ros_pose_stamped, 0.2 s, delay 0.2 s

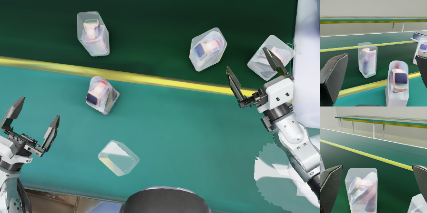R 358 -140 198, 87 49 0, 49 -87 -2, 81. L 236 290 197, 90 -43 7, -43 -90 1, 80. Camera 152 7 874, 15 5 -99, 5 -100 -4
right_pose: {position: {x: 0.3578, y: -0.1402, z: 0.1982}, orientation: {x: -0.684, y: -0.174, z: -0.683, w: 0.187}}
right_gripper: {position: 0.0812}
left_pose: {position: {x: 0.2360, y: 0.2903, z: 0.1975}, orientation: {x: 0.664, y: -0.147, z: 0.713, w: 0.168}}
left_gripper: {position: 0.0804}

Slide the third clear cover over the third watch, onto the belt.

right_pose: {position: {x: 0.3577, y: -0.1400, z: 0.1984}, orientation: {x: -0.684, y: -0.174, z: -0.683, w: 0.187}}
right_gripper: {position: 0.0818}
left_pose: {position: {x: 0.2348, y: 0.3012, z: 0.2026}, orientation: {x: 0.671, y: -0.142, z: 0.710, w: 0.158}}
left_gripper: {position: 0.0818}
